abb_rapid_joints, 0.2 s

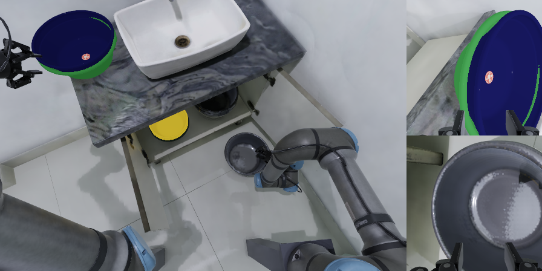R joints -94 -202 -77 33 112 57, 533 -380 -561, 43 31 -85, -71 -46 -53, 48. L joints -50 -112 -102 -35 53 -32, 690 498 176, 62 -26 -74, 67 -31 68, 47. Camera 155 4 752, 38 -4 -93, -9 -100 0
T_ROB_R: MoveAbsJ [-93.9,-201.5,-76.6,33.5,111.6,56.7], vmax, fine, tool0;
T_ROB_R: g_MoveTo 47.9;
T_ROB_L: MoveAbsJ [-50.4,-111.8,-102.5,-34.9,53.0,-32.5], vmax, fine, tool0;
T_ROB_L: g_MoveTo 47.4;

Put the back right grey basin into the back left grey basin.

T_ROB_R: MoveAbsJ [-94.2,-201.9,-76.4,33.4,111.7,56.4], vmax, fine, tool0;
T_ROB_R: g_MoveTo 47.7;
T_ROB_L: g_MoveTo 47.7;
